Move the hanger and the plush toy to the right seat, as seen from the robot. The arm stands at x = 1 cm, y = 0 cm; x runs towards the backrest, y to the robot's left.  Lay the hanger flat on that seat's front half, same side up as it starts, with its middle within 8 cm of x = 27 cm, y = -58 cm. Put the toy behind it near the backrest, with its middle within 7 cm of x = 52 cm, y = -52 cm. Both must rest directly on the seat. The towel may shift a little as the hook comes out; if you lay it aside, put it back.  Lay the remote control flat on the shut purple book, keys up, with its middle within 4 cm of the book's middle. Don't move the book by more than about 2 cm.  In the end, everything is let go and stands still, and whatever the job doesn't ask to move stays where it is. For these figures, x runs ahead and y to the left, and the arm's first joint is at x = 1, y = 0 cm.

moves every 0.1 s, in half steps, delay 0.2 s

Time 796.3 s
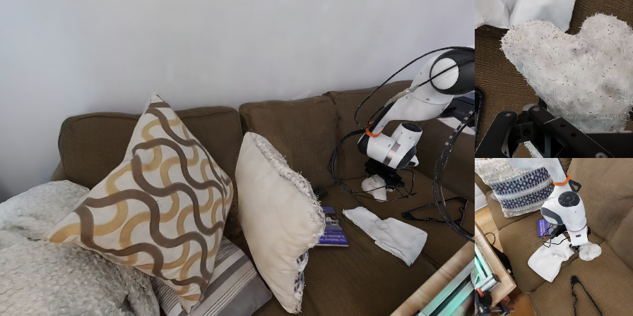C534 R677684480510597521441489580077e646534406

R605578592508524497490
R581606584506514497490
R550614571504506497490
R532612559
R516584548
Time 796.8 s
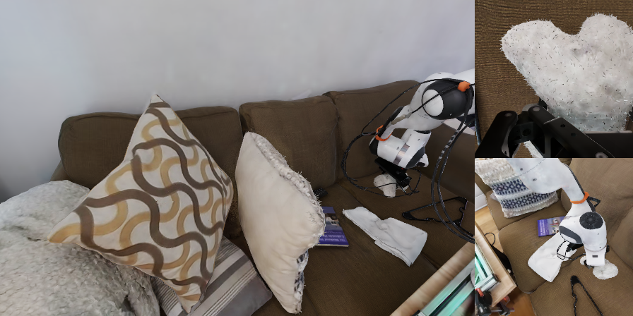C534 R698695493514597522455486588077e652551409

R507558539
R499530533
R499510529
R500500524
R499498518
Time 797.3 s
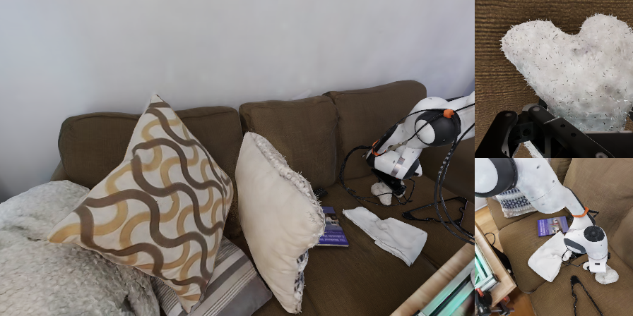C534 R700707496515596523455486588076e655566409

R500498514
R502500510
R501498508500500498514
R501498504500500498511
R500496502500500498511
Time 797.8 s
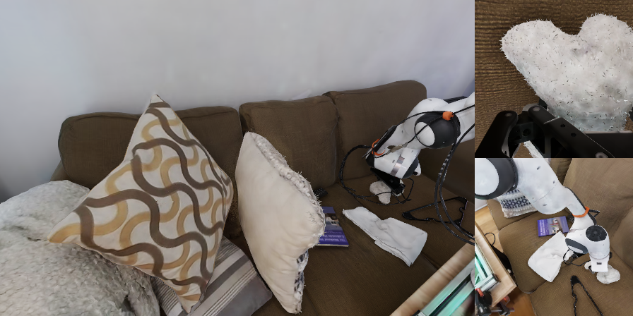C534 R700706498515596523454486588076e655567409

R498496498500500500506e507490503
R498496498e507488503
R495496497
R495496497
R495496497
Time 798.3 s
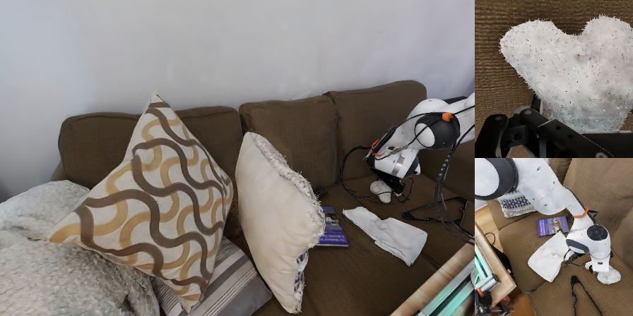C534 R700706499516596523454487588087e656568409

R496494499
R496492499
R498492500
R498492498
R499492496
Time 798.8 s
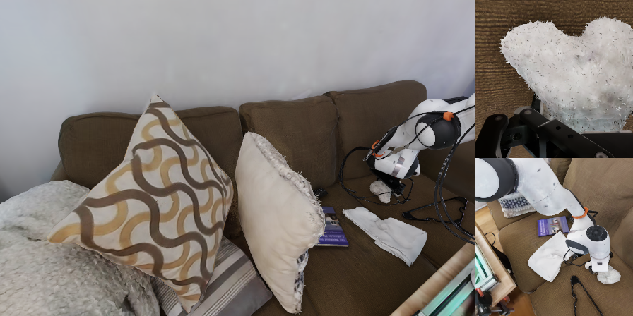C534 R700707499515596524455485588087e656568409

R499496494
R501498492
R501500492
R501500494
hold
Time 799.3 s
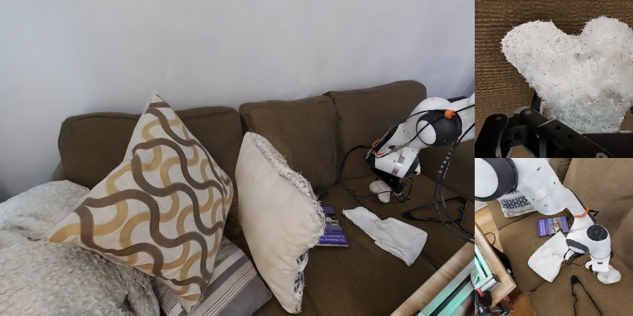C534 R700706499515596524455485588087e657567409

hold
hold
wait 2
R495480497
R492460491
R480414479500498498500
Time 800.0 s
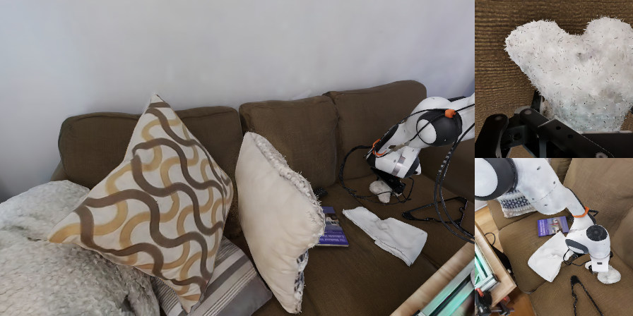C534 R700706499515596523454486588087e656564409

R468376467
R430390455497480494500
R393416445494466491500
R364458438493450483500
R353488435492442477500
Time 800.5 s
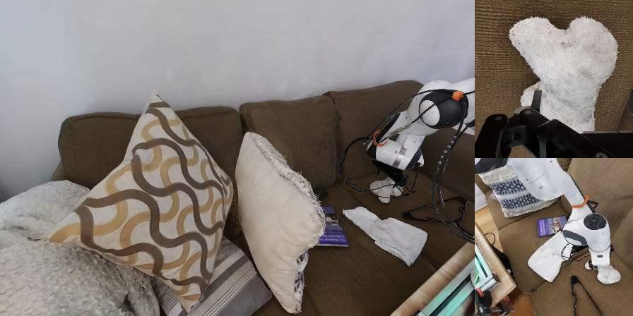C534 R692690497516595526446487583087e649552409

R354506439494438475500
R361510446493436473500
R369508455495436472500
R374504462495434472500
R375502468497434472500
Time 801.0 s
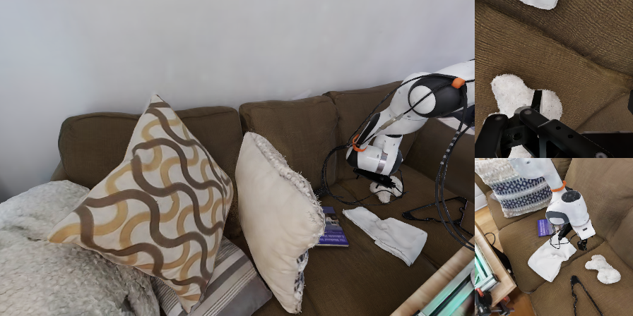C534 R661691486518594528416500555087e633544403

R378502472497434472500
R378504476497434472500
R379506478499434472500
R377510482501434471500
R378514486501434471500
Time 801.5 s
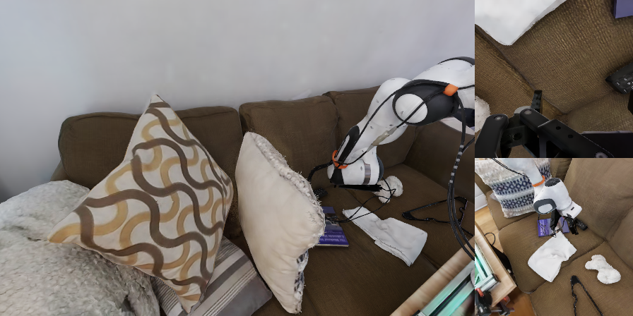C534 R632691477517593533402514513087e615544393

R381526494504444473500
R383538504504452477500
R398552519503470483500
R408564534504482489500
R434558544505494493500
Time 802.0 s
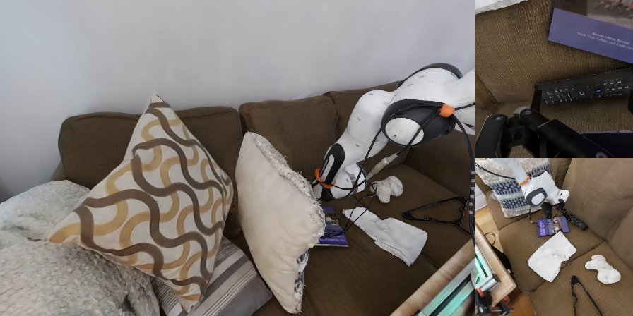C534 R606694469516591538406526478087e602549381

R455552546505500495500
R475538543506502497500
R486526539506502499500
R492518534
R493512530
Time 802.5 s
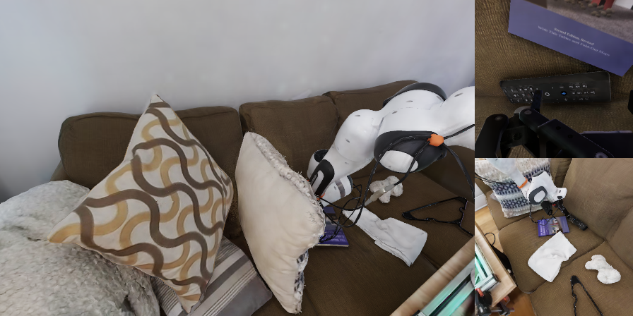C534 R598701471517591538408529474087e597558375

R493510530
R494510527
R492510524
R489508518
R488504510
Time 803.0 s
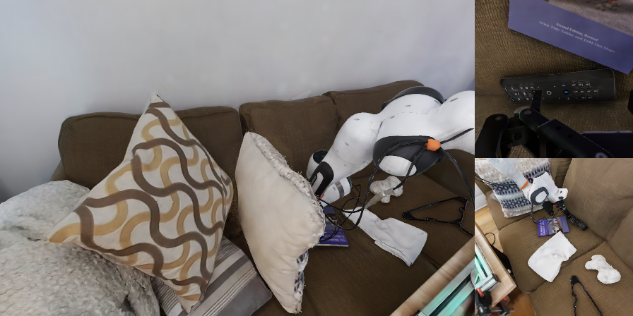C534 R599702473518590539408530475087e597561375

R491500506
R494498501
R500496498
R502496498
R504496497
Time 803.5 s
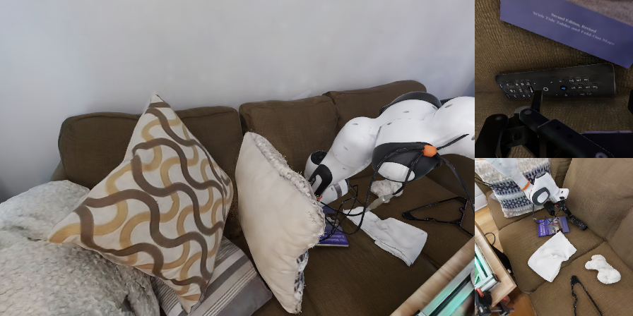C534 R597703475518590540408529475087e598564375

R503496495
R503496495
R503496495
R503496495
R503496495
R503496495
R501514504
R498532512
R495548521
R491562530
R490566534
R490566534
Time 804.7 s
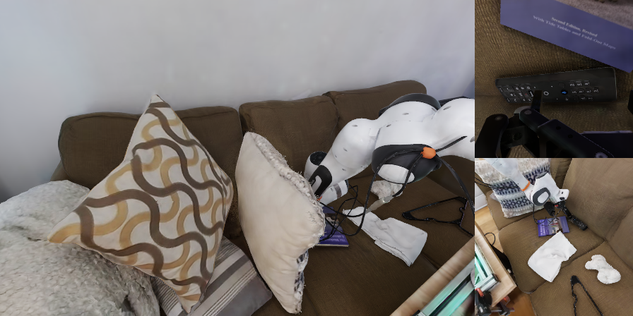C534 R597706475519590539408530476087e598566376

R495552533
R503538532
R523526529
R543518527e536506543
R559512525e539496548
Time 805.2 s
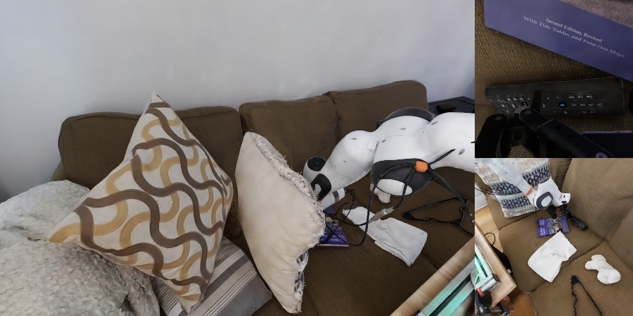C534 R599713478520590539408530476087e602574378

R568510521
R575506514
R572500508
R568494505498494502500
R565488501496494503500
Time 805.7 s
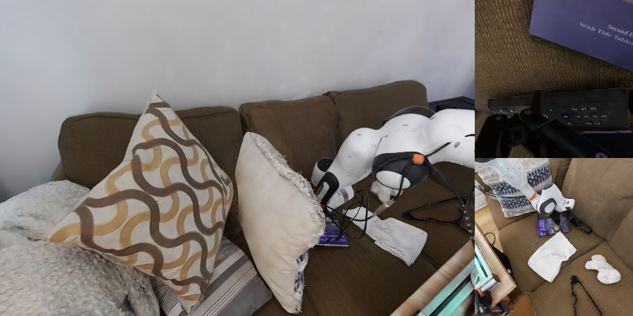C534 R613715482520589540407531478087e607574384

R553486501496494503500
R540486499497494505500
R514490500499500508500
R494494499498506511500
R474500500499518518500
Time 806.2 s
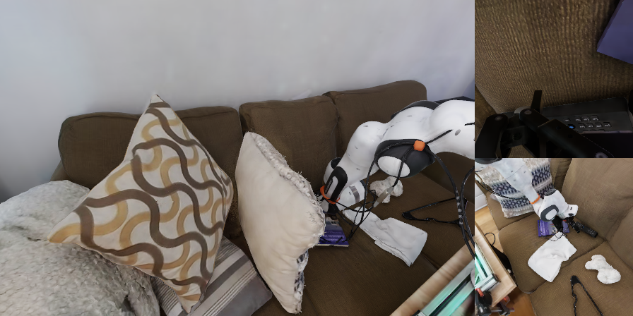C534 R625714483520590540407530479087e612572389

R462504502500530526500
R460506505499538531500
R461508511499538531500
R466508516498532525500
R471508519499524520500
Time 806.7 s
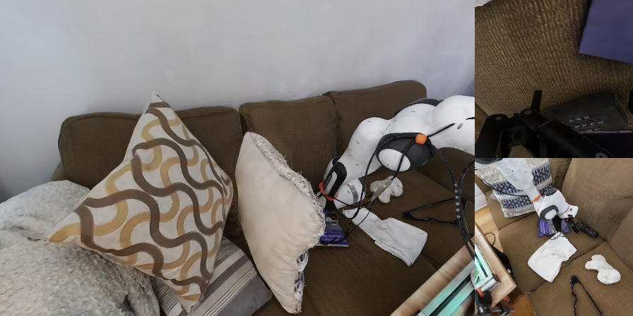C534 R621714482516591537402520495087e613570391

R476510524498516514500
R478512526500510510500
R484512523499506508500
R489512520501502506500e520516511
R494514515
